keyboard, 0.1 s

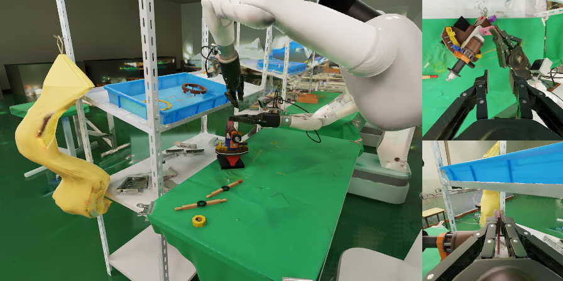R 94 324 1154, -99 -9 -13, -13 0 99, 4. L 116 223 1049, 24 80 55, 51 -59 63, 35. Camera 551, 0 35 94, 100 0 0

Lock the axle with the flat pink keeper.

R> d1 s3 x4 L> z2
